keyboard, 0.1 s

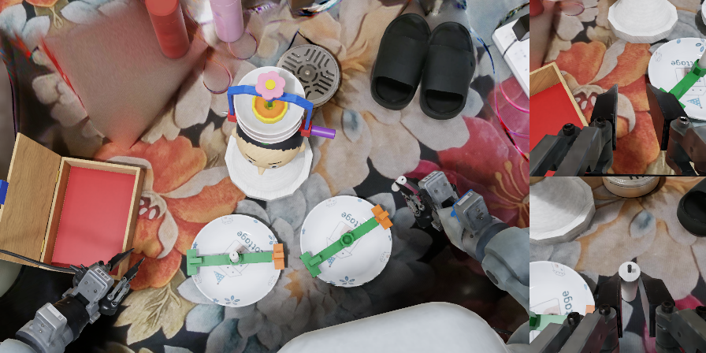R 257 1294 269, -44 71 55, 78 -1 62, 15. L -232 1265 127, 53 55 65, 77 2 -64, 24. Camera 1436, 0 98 21, 100 0 0

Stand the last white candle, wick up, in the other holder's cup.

R> a17 r2 s19 q1 x15 L> a22 r12 w4 q6 j1
